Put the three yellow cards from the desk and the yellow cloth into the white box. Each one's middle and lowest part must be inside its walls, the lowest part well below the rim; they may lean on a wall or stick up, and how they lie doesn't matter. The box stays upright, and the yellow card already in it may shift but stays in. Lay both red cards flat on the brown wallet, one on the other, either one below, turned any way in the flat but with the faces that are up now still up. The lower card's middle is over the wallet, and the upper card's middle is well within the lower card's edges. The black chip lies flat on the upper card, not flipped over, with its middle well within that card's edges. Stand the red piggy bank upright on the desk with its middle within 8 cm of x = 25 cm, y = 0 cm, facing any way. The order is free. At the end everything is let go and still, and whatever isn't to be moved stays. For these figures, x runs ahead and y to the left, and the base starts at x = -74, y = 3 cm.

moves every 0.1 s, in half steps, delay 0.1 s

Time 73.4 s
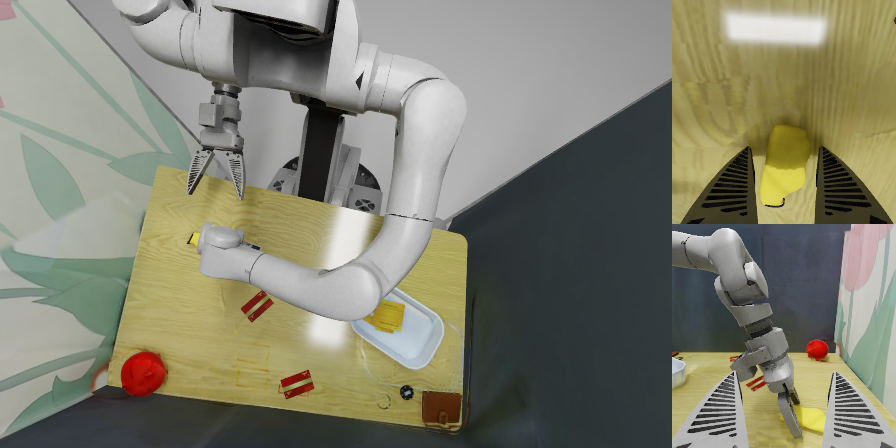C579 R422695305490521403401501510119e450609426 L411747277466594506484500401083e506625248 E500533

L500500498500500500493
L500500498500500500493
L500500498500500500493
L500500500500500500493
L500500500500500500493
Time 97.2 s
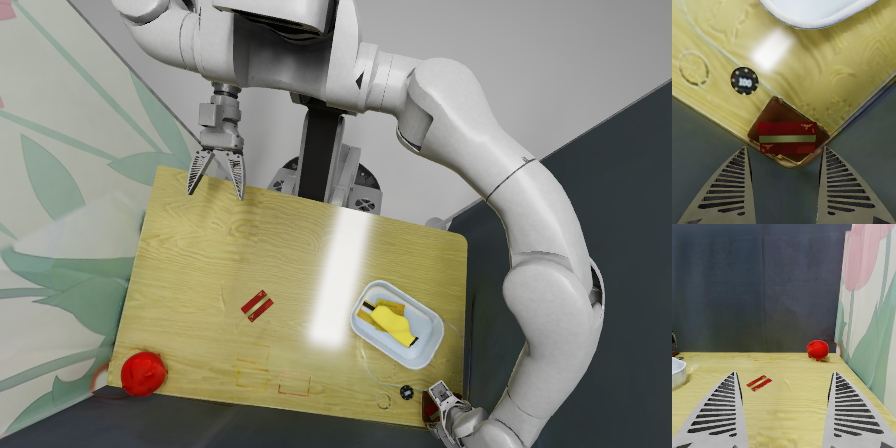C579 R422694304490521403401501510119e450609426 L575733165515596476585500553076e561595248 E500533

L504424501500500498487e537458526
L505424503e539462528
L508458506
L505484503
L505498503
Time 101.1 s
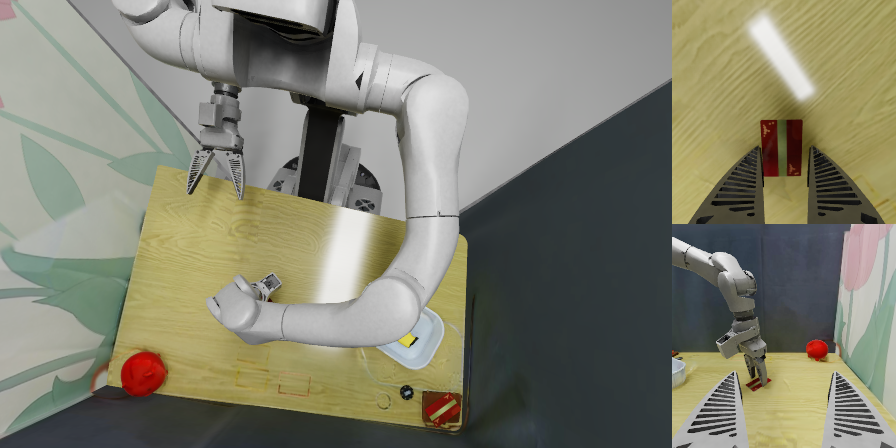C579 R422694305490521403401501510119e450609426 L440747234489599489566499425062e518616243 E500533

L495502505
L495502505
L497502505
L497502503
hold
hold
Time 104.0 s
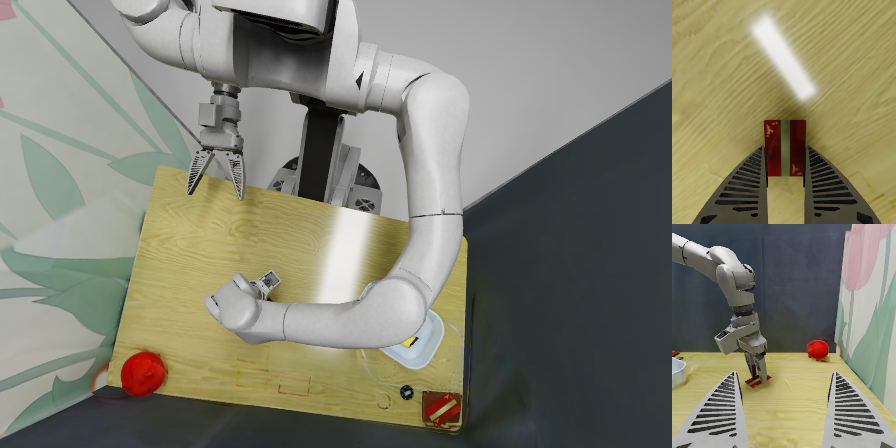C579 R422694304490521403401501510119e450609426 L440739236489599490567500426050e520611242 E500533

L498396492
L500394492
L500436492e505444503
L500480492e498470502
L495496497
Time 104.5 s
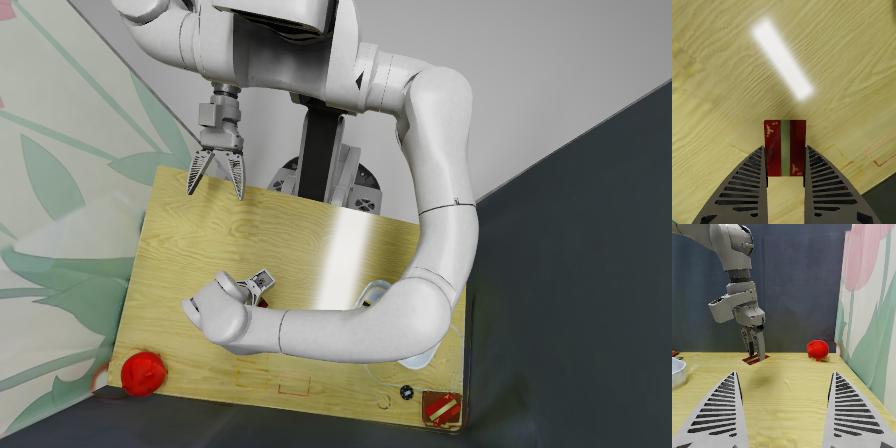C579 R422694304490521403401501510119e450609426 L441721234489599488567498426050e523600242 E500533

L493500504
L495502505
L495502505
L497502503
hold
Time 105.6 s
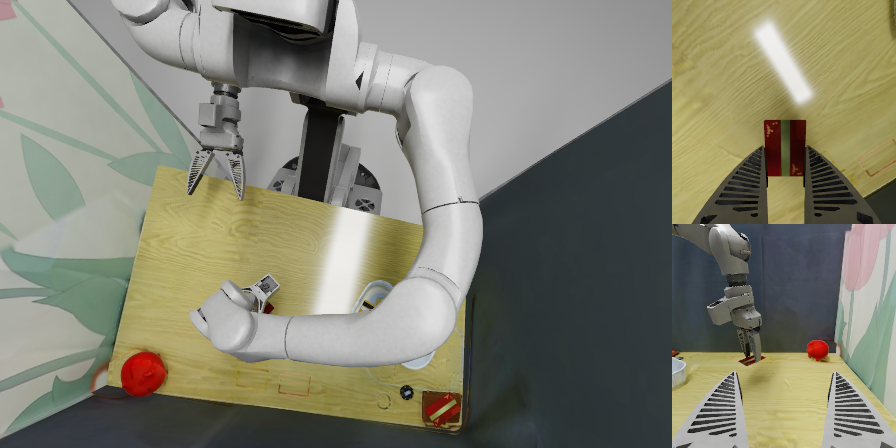C579 R422694304490521403401501510119e450609426 L451727227494599491576499435050e527598242 E500533

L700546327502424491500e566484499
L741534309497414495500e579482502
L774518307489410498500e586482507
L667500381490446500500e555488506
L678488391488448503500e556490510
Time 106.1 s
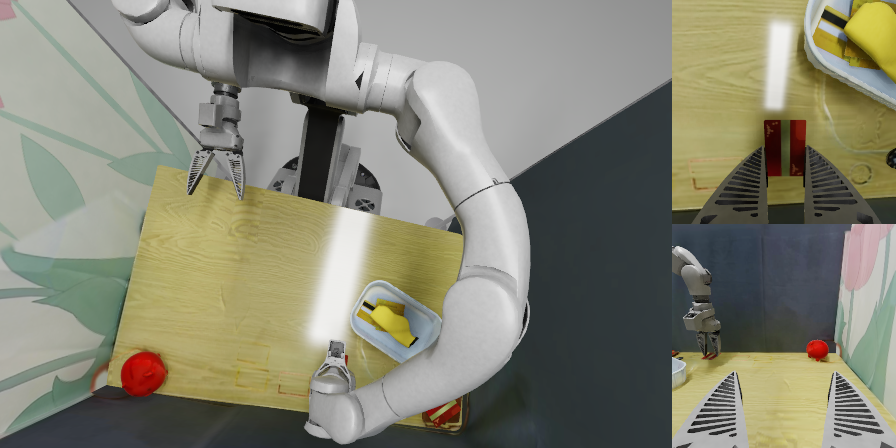C579 R422694304491521403400501510119e450609426 L507736187506599488600493496050e543595243 E500533

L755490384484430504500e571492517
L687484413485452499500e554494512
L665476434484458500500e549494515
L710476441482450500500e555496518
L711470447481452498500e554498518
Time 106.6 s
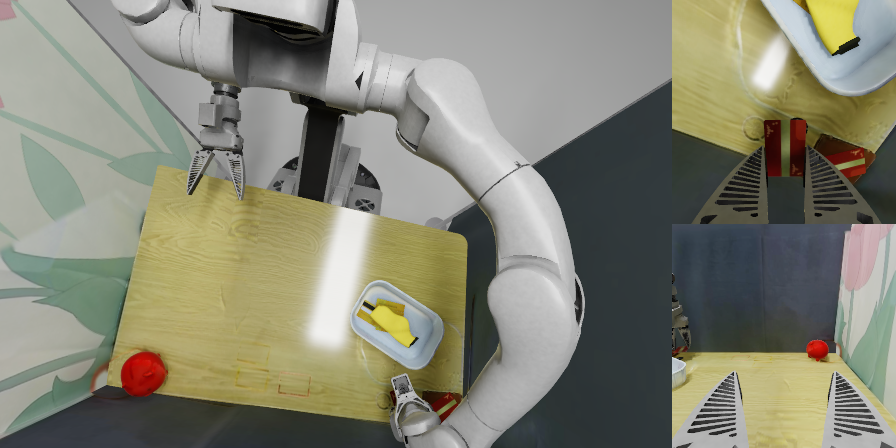C579 R422694305490521403401501510119e450609426 L560734168513597480591496542050e555594246 E500533

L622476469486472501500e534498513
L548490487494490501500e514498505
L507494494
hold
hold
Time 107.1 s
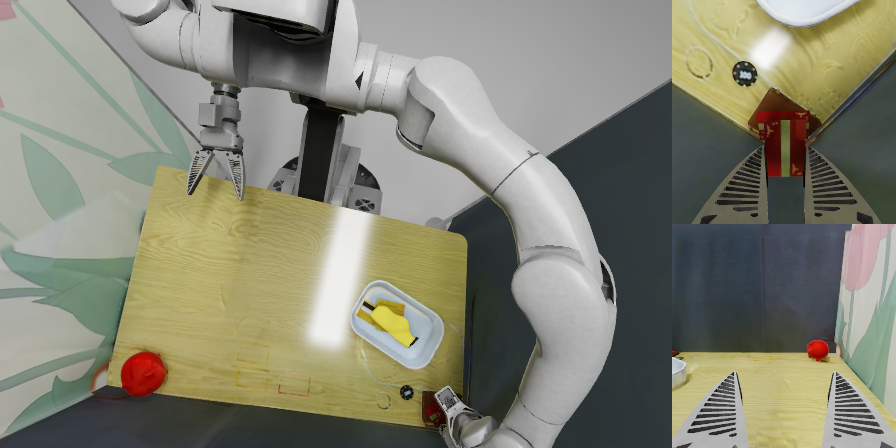C579 R422694304490521403400501510119e449609426 L576730164515596476585500553050e561594248 E500533

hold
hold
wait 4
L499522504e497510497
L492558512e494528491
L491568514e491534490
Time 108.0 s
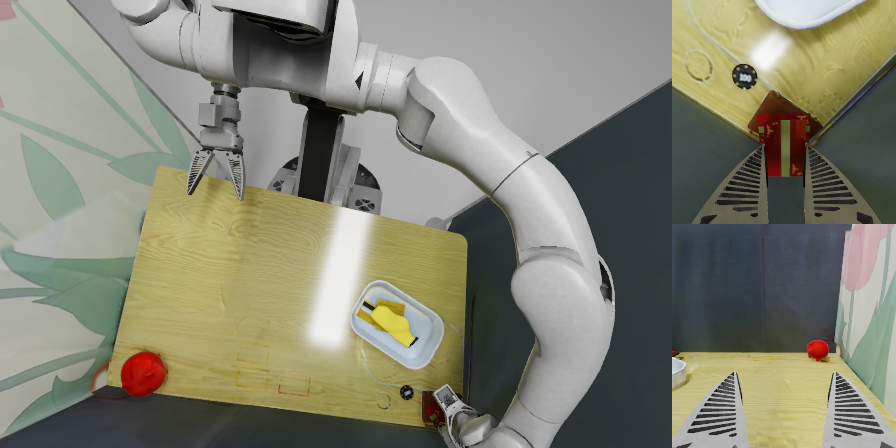C579 R422694304490521403400501510119e449609426 L575735165515596476585500553050e561595248 E500533

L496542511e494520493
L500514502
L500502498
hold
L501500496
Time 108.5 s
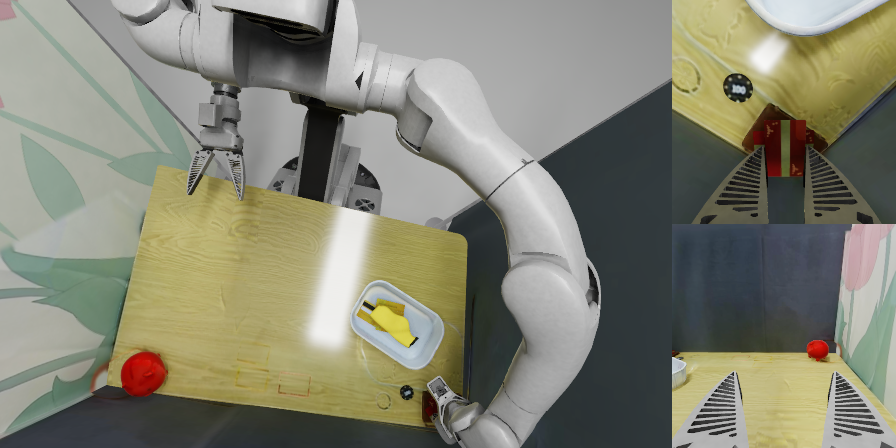C579 R422694304490521403400501510119e449609426 L574740167515596477585500553050e560599247 E500533

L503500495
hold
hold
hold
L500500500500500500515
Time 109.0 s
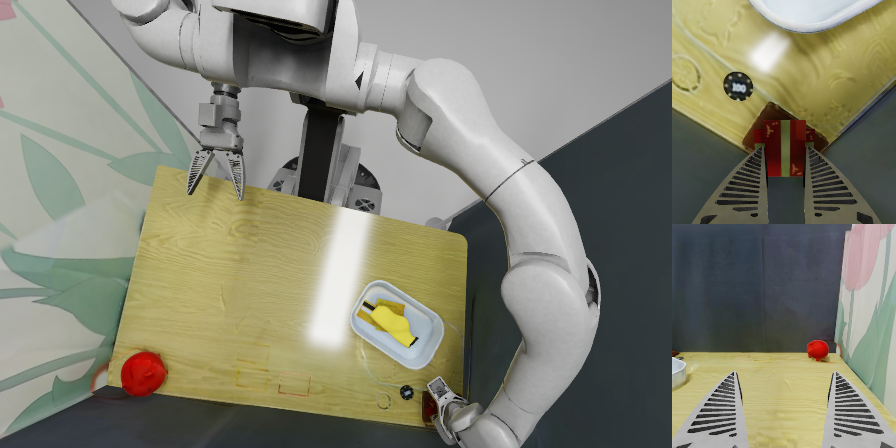C579 R422694304490521403400501510119e449609426 L575740167515596477585500553050e560599247 E500533

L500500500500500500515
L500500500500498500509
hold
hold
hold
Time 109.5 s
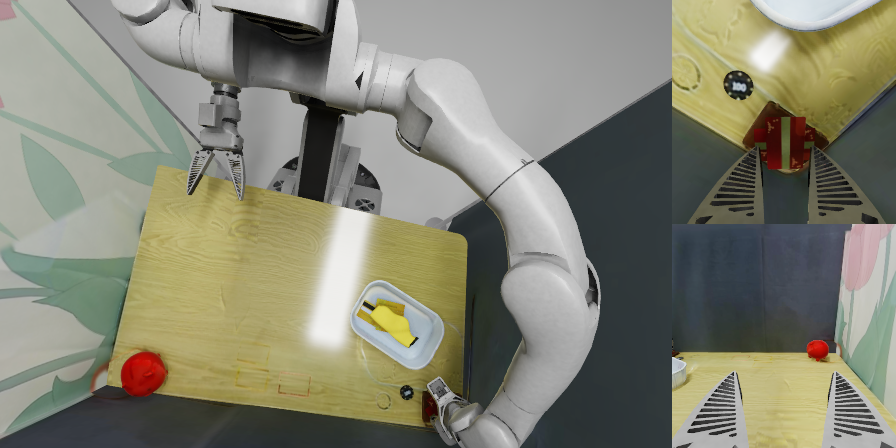C579 R422694304490521403400501510119e449609426 L575740167515596476585500553064e560597247 E500533

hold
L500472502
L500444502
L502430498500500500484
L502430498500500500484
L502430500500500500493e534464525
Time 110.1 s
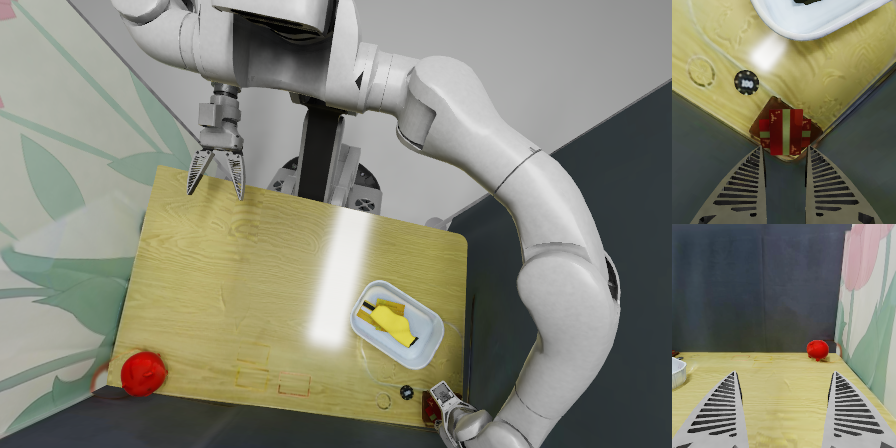C579 R422694304490521403401501510119e449609426 L575728167515596476584500554046e563591250 E500533

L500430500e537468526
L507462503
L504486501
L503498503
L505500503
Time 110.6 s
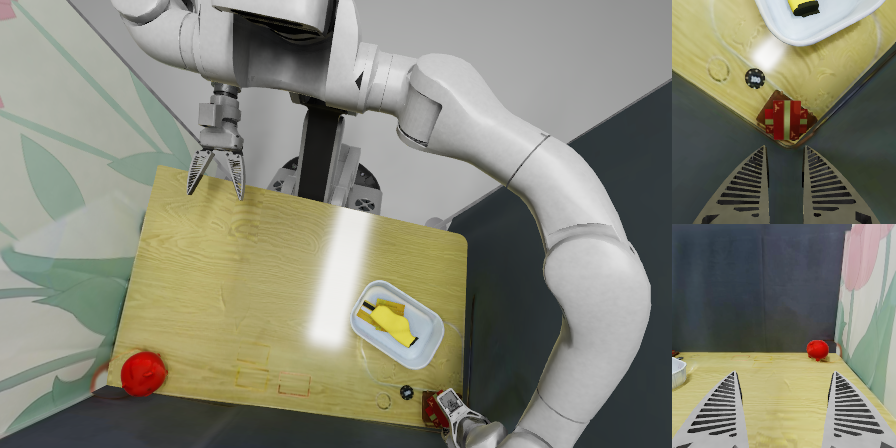C579 R422694304490521403401501510119e449609426 L574719167514596476584501554046e567587253 E500533

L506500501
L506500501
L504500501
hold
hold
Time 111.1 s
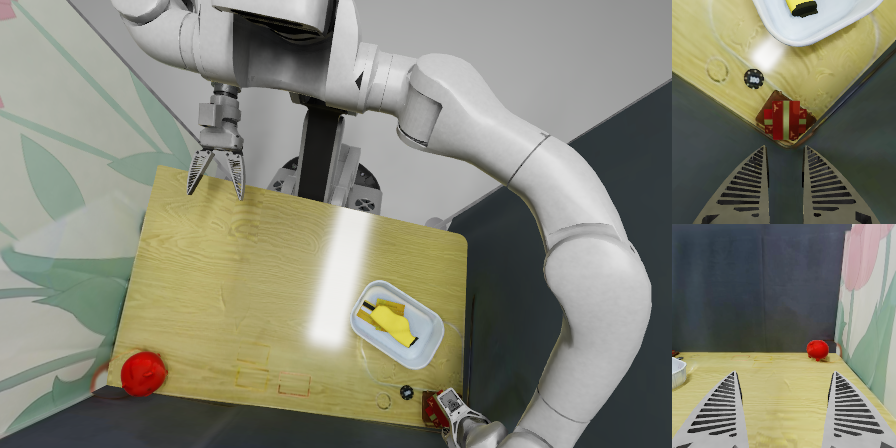C579 R422694304490521403401501510119e449609426 L574719167515596477584500554046e568588253 E500533

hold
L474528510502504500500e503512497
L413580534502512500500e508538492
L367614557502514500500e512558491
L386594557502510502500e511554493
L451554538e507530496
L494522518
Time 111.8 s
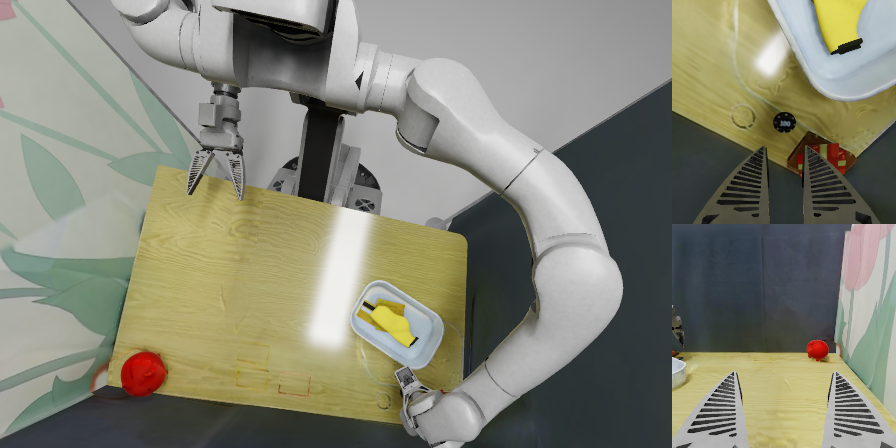C579 R422694304490521403401501510119e450609426 L552736174512596475589500545046e569595252 E500533

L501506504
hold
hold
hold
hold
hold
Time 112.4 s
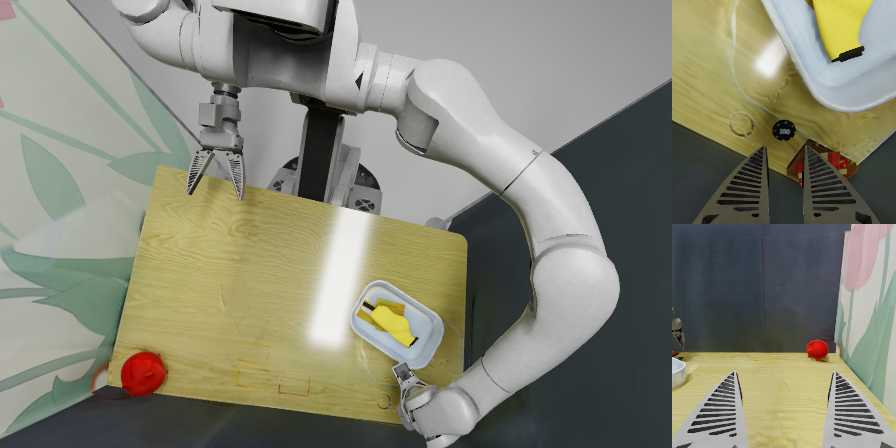C579 R422694304490521403401501510119e450609426 L552736175513596475589500546046e569597251 E500533

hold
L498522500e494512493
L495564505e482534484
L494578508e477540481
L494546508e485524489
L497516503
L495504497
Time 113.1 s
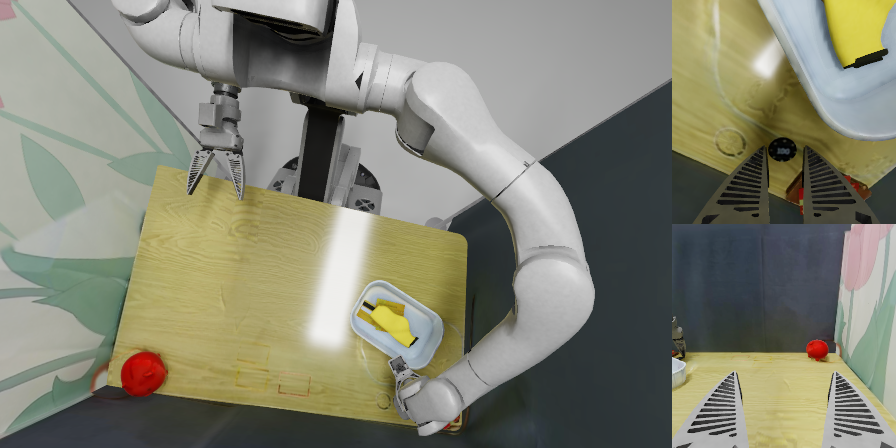C579 R422694304490521403401501510119e450609426 L552747176513596476589499546046e566602249 E500533

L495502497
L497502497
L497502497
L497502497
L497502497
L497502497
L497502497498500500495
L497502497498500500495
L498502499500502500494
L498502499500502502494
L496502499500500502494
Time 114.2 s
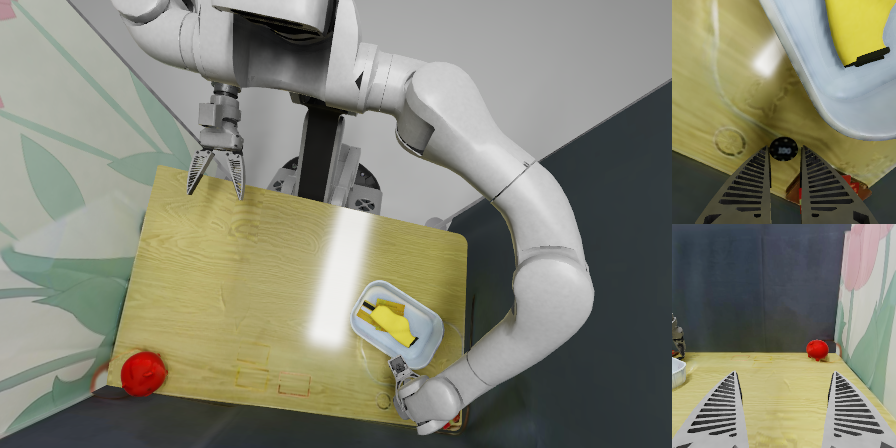C579 R422694304490521403401501510119e450609426 L551747176513596475589500546037e566602249 E500533

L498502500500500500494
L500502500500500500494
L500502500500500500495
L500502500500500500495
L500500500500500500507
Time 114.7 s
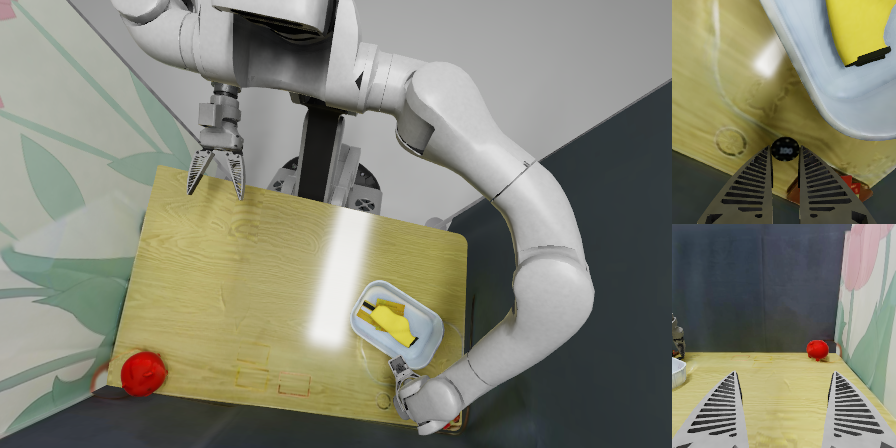C579 R422694304490521403401501510119e450609426 L551747176513596475589500546035e566602249 E500533

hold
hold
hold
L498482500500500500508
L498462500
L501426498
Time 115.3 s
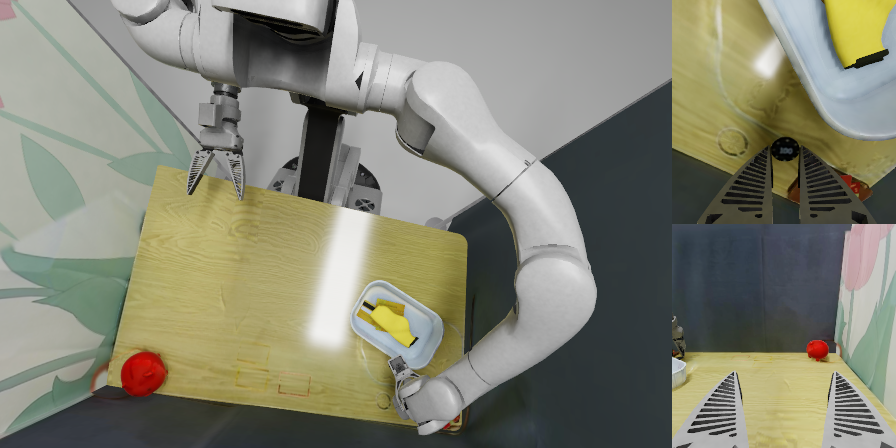C579 R422694304490521403401501510119e450609426 L551744176513596475589500546035e568599251 E500533

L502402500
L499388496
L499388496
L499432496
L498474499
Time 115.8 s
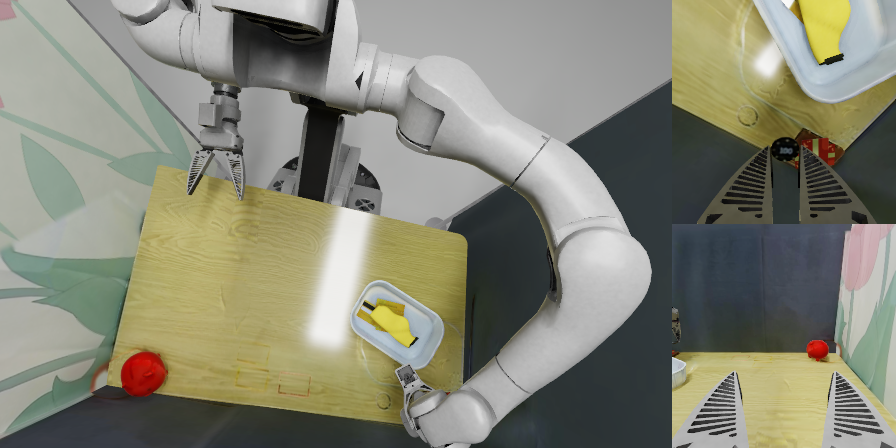C579 R422694304490521403401501510119e450609426 L552721175513596475589500546035e574590256 E500533

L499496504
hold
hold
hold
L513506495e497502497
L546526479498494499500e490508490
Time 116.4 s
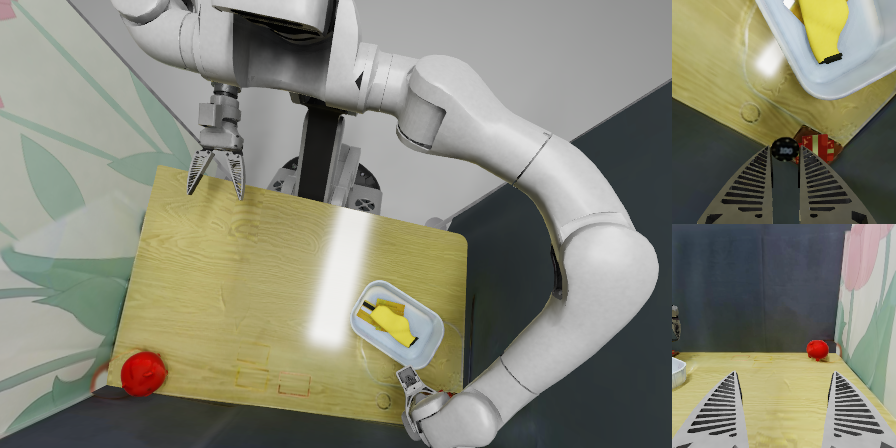C579 R422694304490521403401501510119e450609426 L553721176513596475589499546035e573589256 E500533

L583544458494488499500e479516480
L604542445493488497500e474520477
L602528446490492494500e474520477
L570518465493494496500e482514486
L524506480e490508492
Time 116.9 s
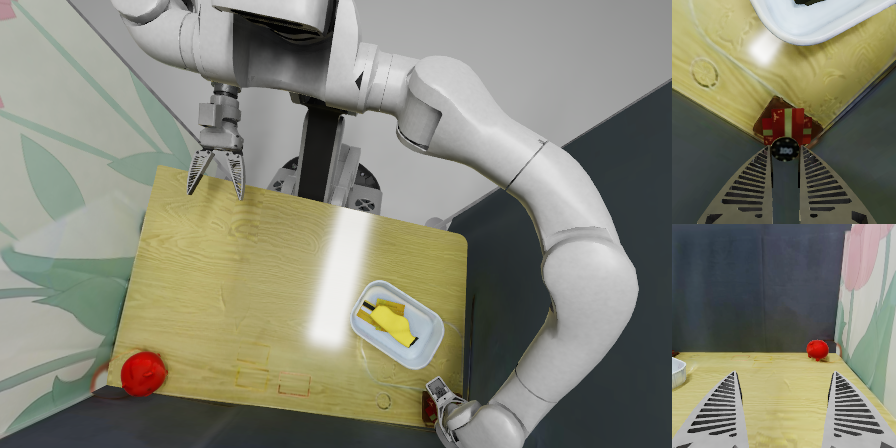C579 R422694304490521403401501510119e450609426 L576729166519594471584499554035e570592253 E500533

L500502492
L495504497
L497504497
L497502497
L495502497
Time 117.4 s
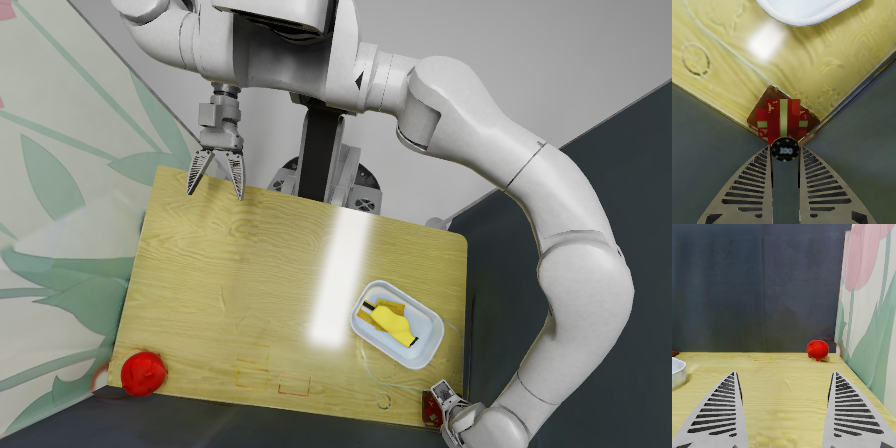C579 R422694304490521403401501510119e449609426 L577729165519594471584500554035e569593252 E500533

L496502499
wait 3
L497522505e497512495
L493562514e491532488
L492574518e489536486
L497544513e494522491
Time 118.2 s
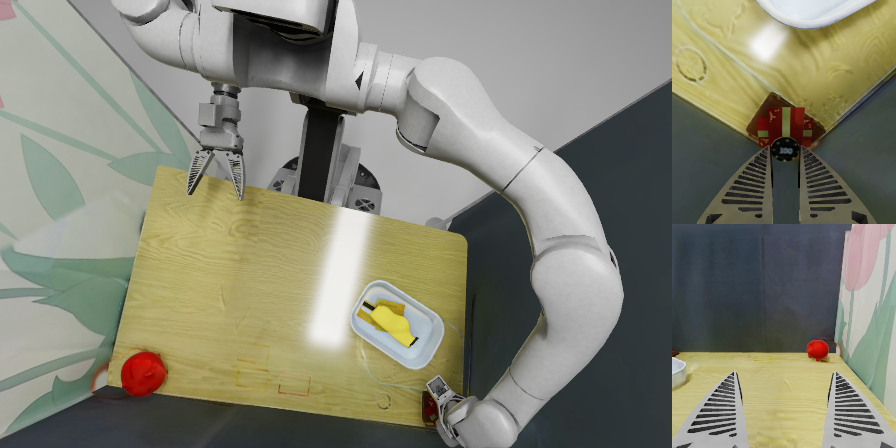C579 R422695304490521403401501510119e449609426 L575739167518594471584500554035e568596251 E500533

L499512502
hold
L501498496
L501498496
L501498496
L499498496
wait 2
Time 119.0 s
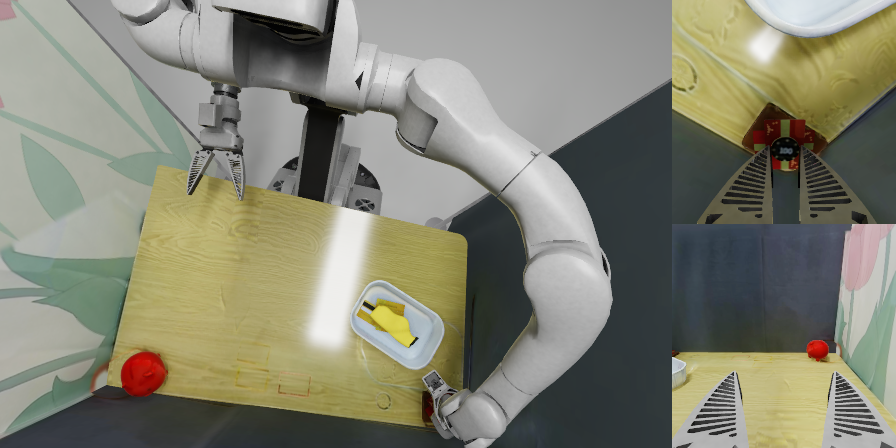C579 R422694304490521403401501510119e449609426 L575740167519594471584500554035e567598251 E500533

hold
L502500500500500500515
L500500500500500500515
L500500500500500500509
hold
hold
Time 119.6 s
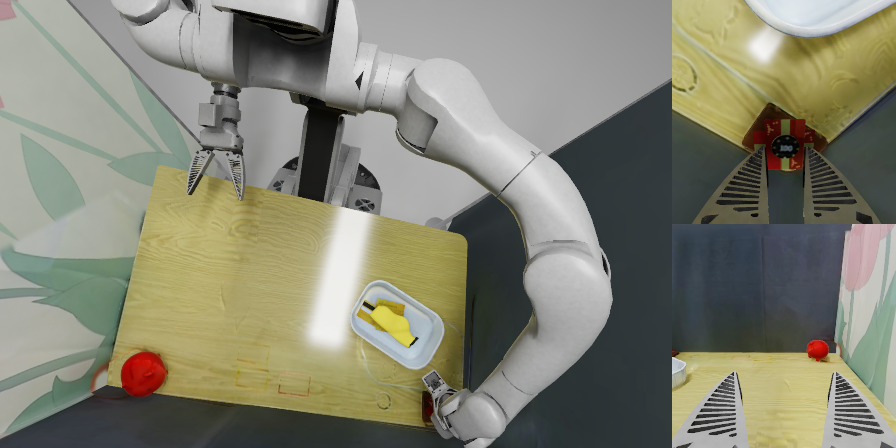C579 R422694304490521403401501510119e449609426 L575740167519594471584500554049e568596251 E500533

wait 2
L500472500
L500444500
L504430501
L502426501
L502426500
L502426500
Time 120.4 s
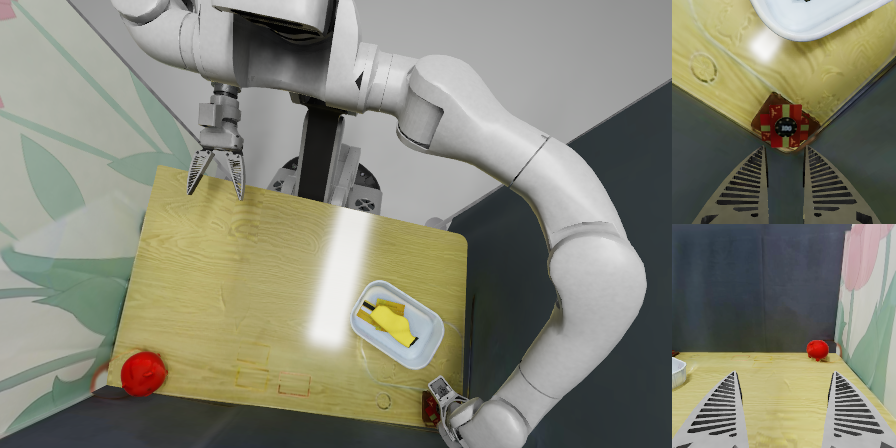C579 R422694304490521403401501510119e449609426 L574724167518594470584500554049e572590255 E500533

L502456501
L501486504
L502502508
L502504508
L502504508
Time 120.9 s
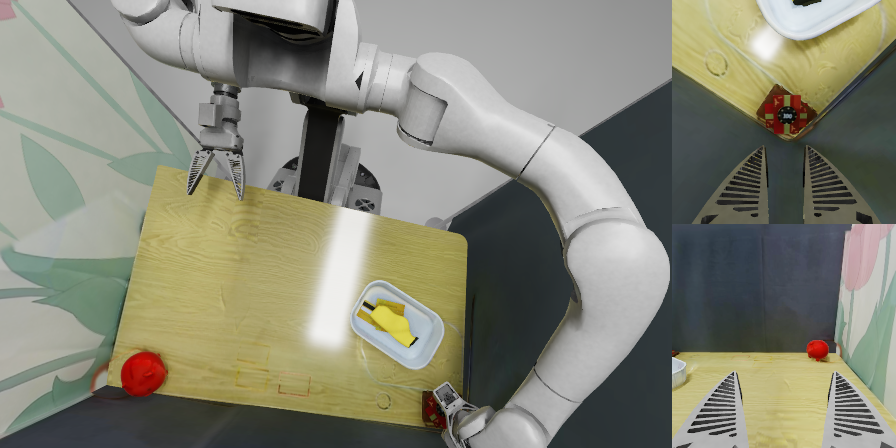C579 R422695304490521403401501510119e449609426 L575718166519594470584501554049e574586258 E500533

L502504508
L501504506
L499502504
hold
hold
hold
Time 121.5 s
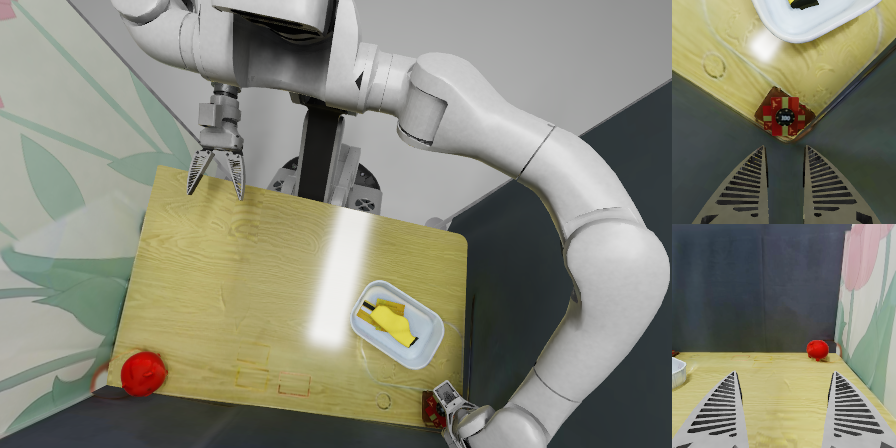C579 R422695304490521403401501510119e449611426 L575718167519594471584500554049e574586258 E500533

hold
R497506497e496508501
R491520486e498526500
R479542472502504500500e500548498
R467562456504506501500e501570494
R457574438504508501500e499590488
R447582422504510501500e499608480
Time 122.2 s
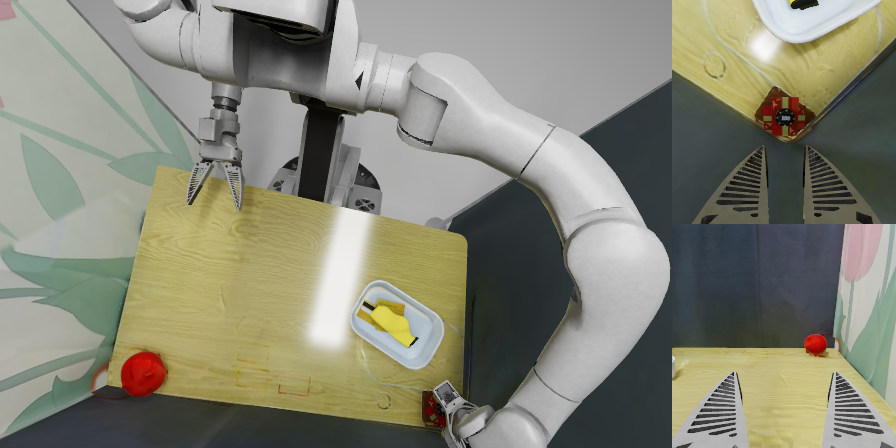C579 R417706296487524404401500513119e449623424 L575718167519594471584500554049e574586258 E500533

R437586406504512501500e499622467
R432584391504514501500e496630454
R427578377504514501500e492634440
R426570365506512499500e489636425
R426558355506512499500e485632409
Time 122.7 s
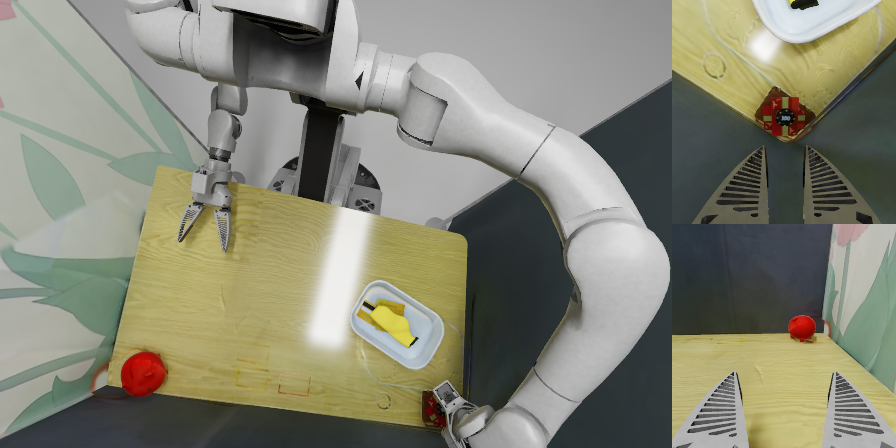C579 R400728270477530407403498523119e447653412 L575718167519594471584500554049e574586258 E500533

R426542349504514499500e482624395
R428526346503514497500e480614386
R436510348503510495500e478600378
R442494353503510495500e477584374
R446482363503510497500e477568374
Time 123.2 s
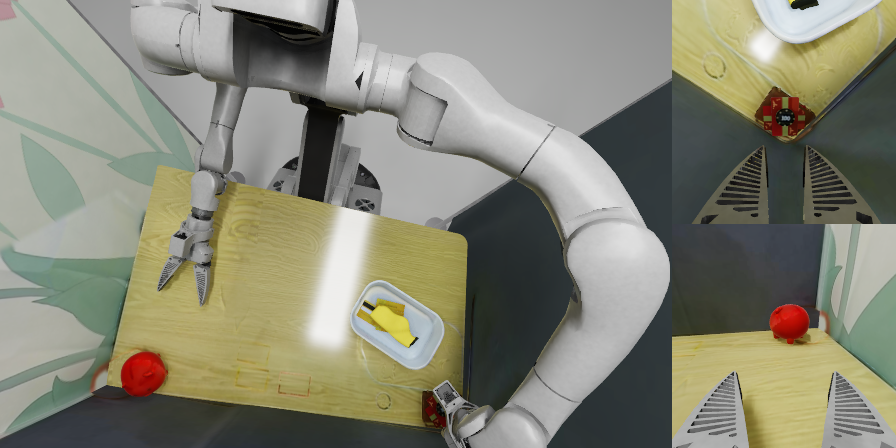C579 R383736235468536412406499533119e443679386 L575718167519594471584500554049e573586257 E500533

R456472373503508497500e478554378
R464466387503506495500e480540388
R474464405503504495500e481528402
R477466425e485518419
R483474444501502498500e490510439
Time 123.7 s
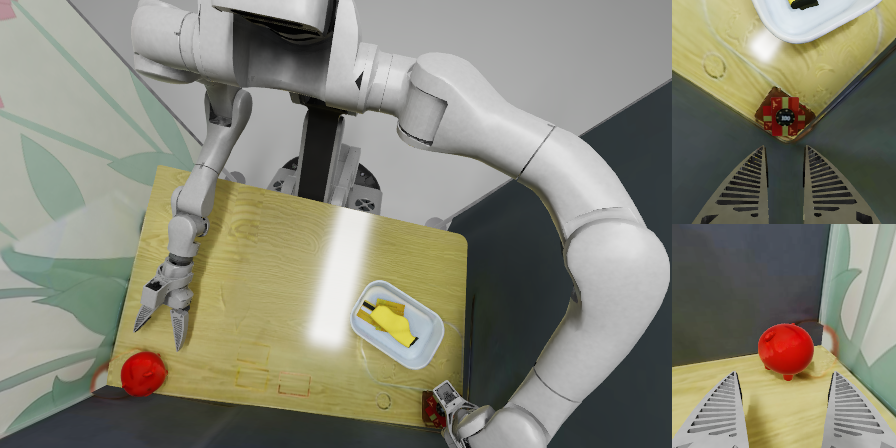C579 R375729210465540415407500538119e438689362 L575718167519594471584500554049e573586257 E500533

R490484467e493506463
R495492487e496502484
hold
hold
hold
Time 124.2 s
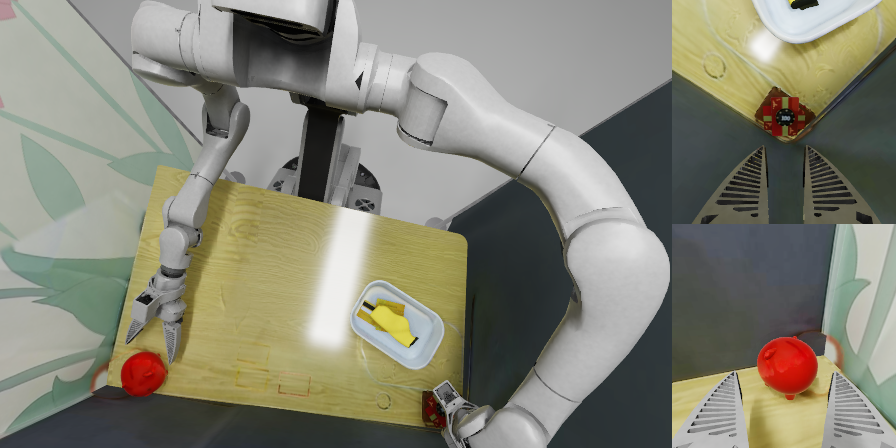C579 R374727206465541415408501538119e437690353 L575718167519594471584500554049e573586257 E500533

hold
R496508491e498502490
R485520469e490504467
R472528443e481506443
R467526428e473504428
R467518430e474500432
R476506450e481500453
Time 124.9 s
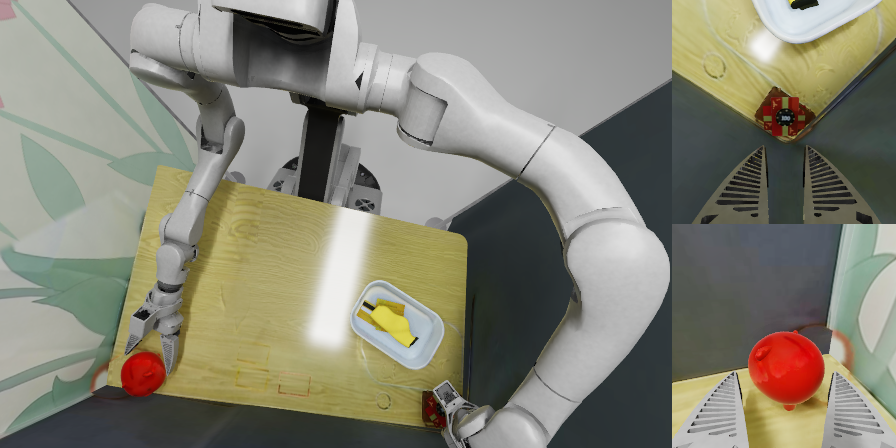C579 R368736194465542416408501539119e434691345 L575718167519594471584500554049e573586257 E500533

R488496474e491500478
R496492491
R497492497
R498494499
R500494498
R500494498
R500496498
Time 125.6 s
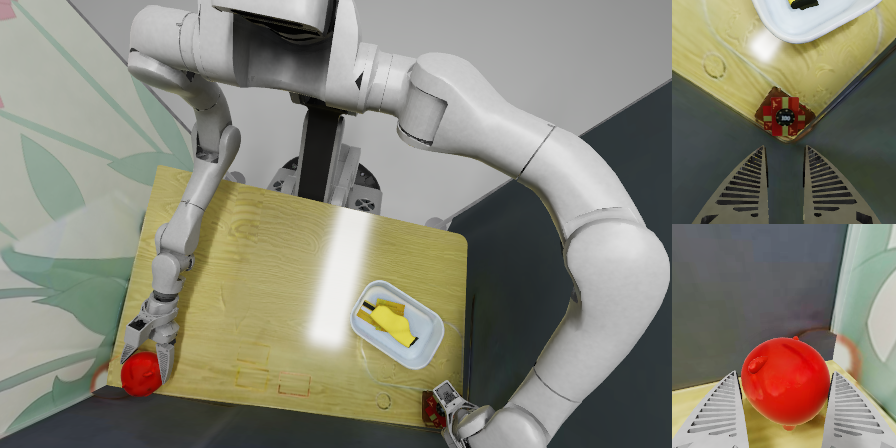C579 R366736191465541416408501539119e432691340 L575718167519594471584500554049e573586257 E500533

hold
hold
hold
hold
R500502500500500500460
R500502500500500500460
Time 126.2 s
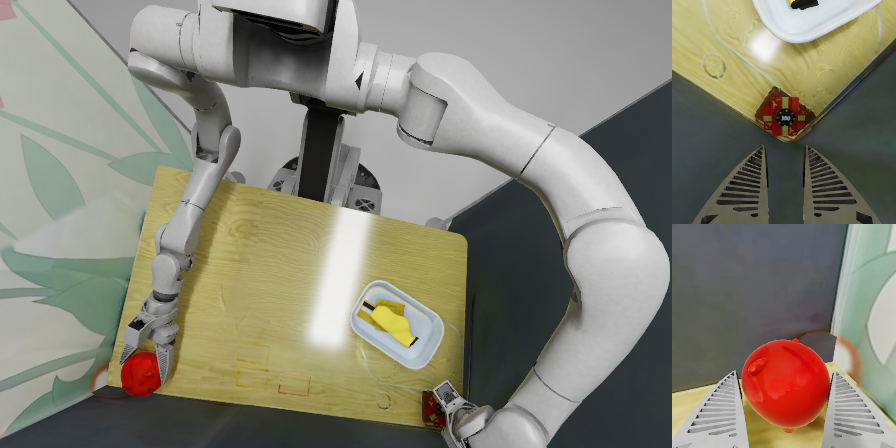C579 R366735191465541416408501538111e432691340 L575718167519594471584500554049e573586257 E500533

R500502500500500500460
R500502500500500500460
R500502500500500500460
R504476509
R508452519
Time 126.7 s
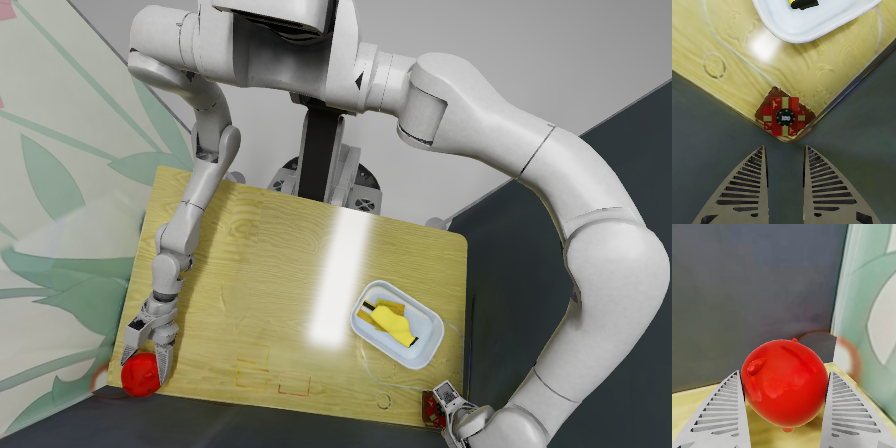C579 R367733191465540415408501538111e432691341 L575718167519594471584500554049e573586257 E500533

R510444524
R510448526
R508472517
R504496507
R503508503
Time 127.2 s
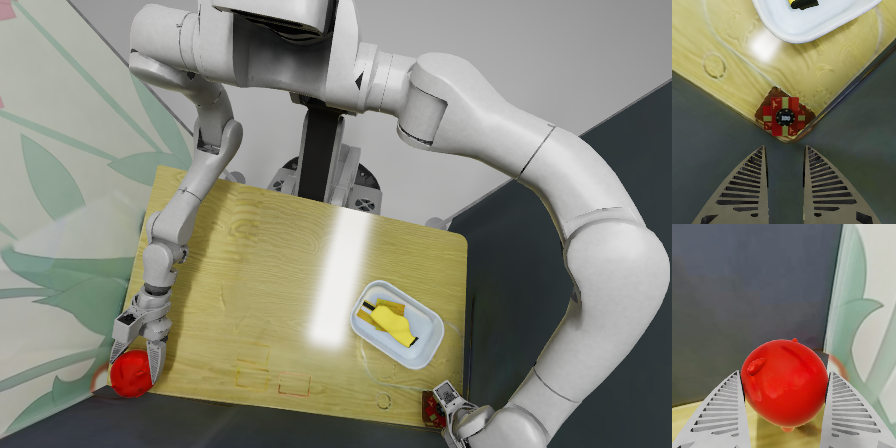C579 R368722195465540415408500538111e433691344 L575718167519594471584500554049e573586257 E500533

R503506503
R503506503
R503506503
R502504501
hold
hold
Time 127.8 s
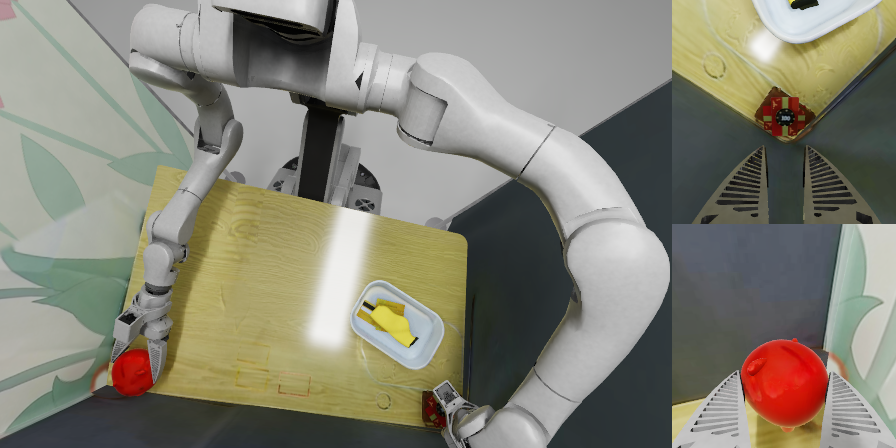C579 R368723196465540415408501538111e433691346 L575718167519594471584500554049e573586257 E500533

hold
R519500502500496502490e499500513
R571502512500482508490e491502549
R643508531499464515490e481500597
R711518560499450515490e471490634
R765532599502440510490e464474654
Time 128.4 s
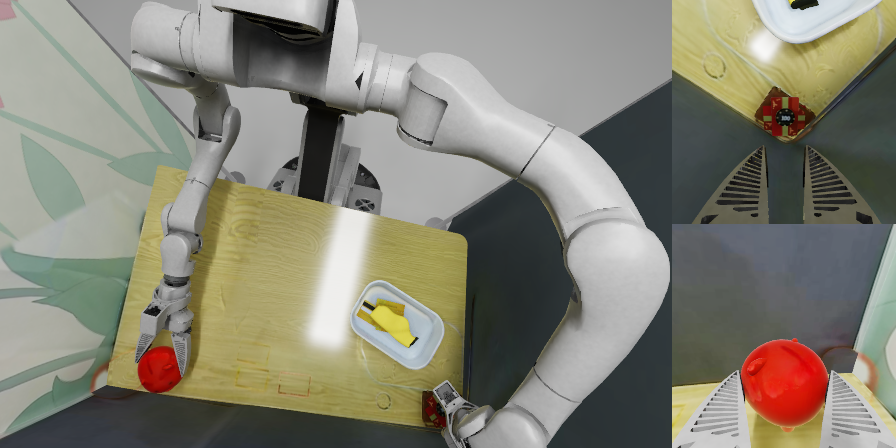C579 R397723200483538409401495516111e430689360 L575718167519594471584500554049e573586257 E500533

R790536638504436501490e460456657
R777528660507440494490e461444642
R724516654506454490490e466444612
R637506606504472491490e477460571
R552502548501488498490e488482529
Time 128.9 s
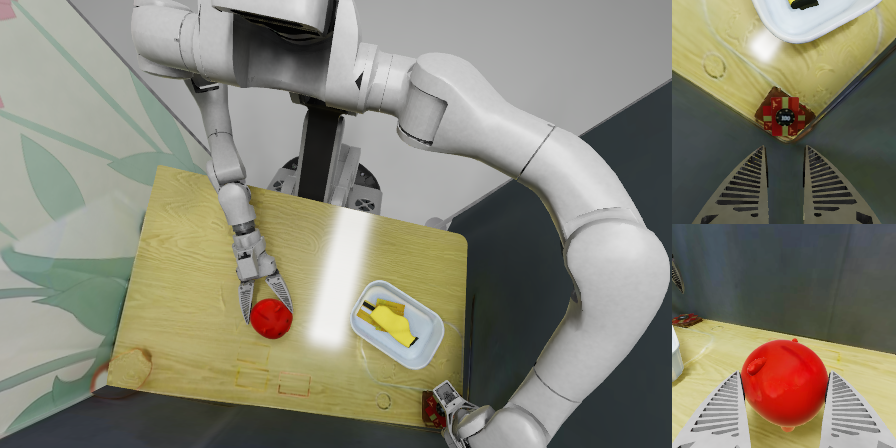C579 R458729233526541413404501472111e423681389 L575718167519594471584500554049e573586257 E500533

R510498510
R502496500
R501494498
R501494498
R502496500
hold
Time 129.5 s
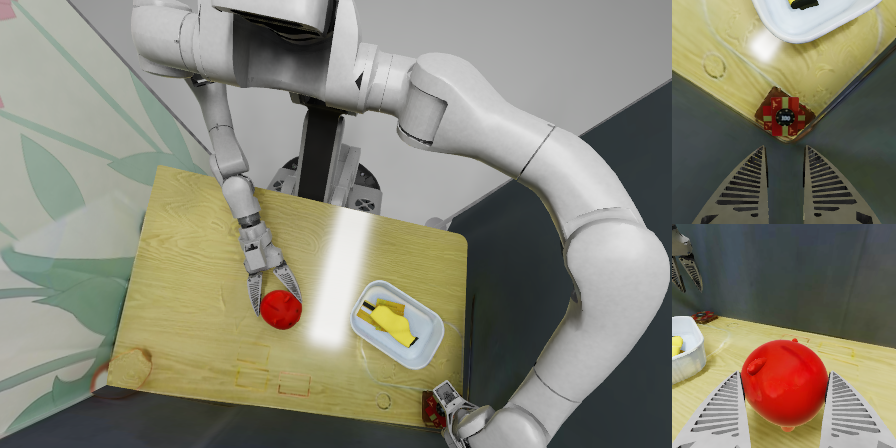C579 R460729235527541413404501471111e422679392 L575718167519594471584500554049e573586257 E500533

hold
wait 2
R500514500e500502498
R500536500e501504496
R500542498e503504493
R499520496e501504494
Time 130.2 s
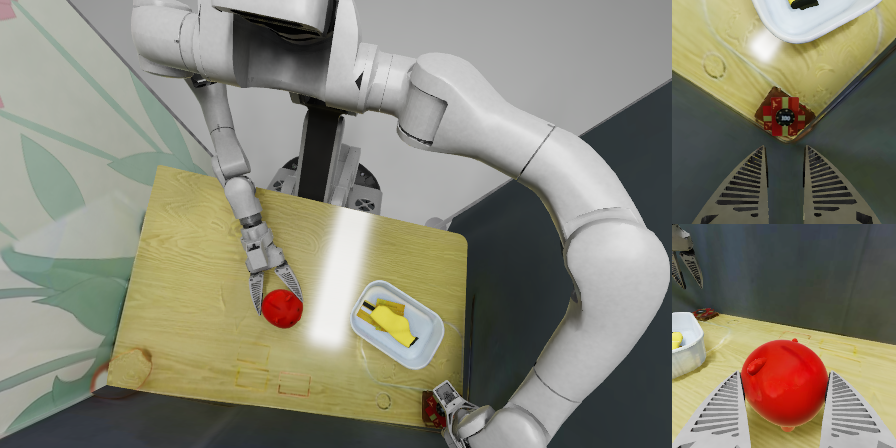C579 R460734235527541413405501470111e422679392 L575718167519594471584500554049e573586257 E500533

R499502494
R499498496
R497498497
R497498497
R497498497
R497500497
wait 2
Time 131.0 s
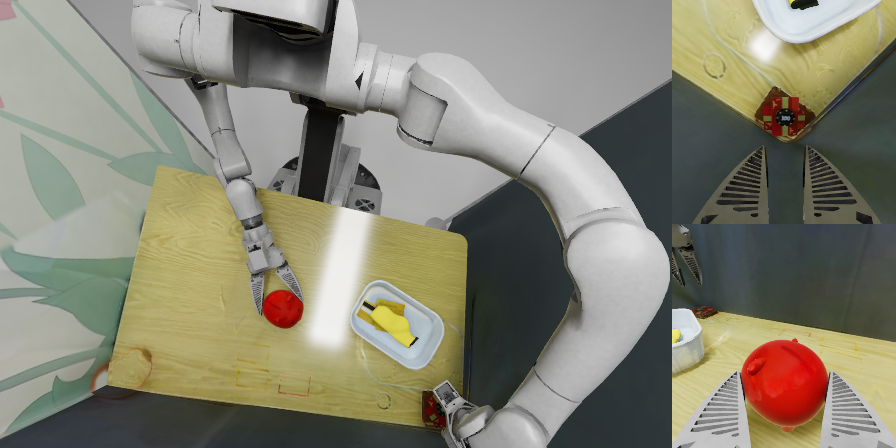C579 R460735235527541413405501470111e422679391 L575718167519594471584500554049e573586257 E500533

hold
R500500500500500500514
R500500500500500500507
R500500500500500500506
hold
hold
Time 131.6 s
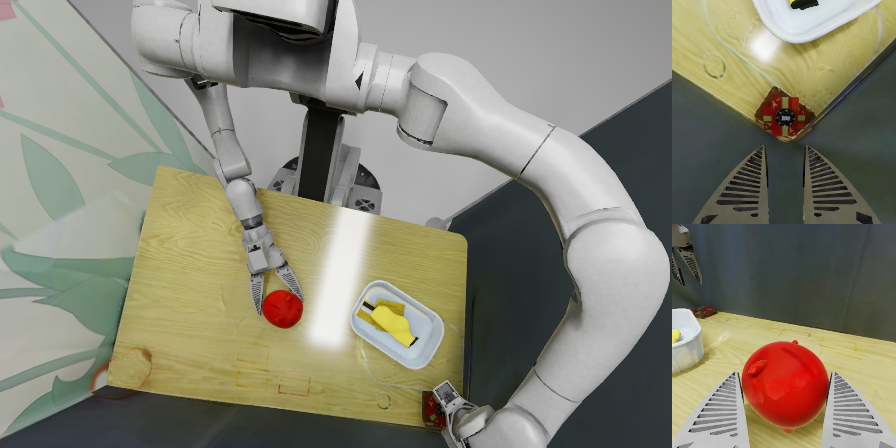C579 R460735235527541413405501470115e421678393 L575718167519594471584500554049e573586257 E500533

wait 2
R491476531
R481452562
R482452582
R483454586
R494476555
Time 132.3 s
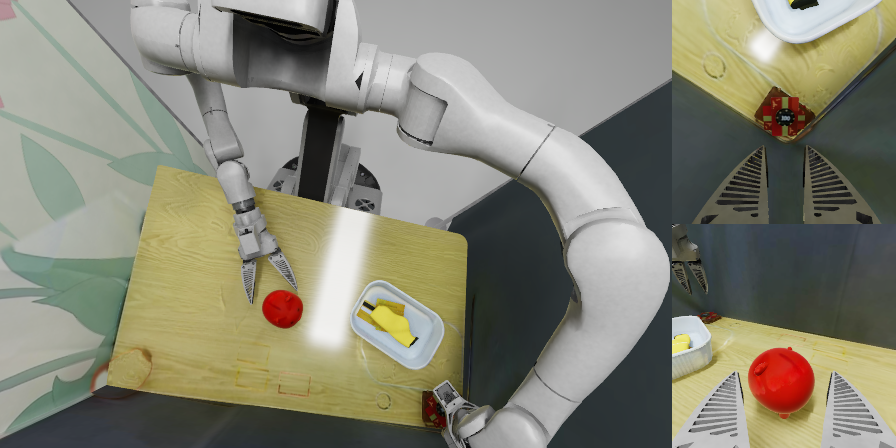C579 R455723247527540412404500471115e419671402 L575718167519594471584500554049e573586257 E500533

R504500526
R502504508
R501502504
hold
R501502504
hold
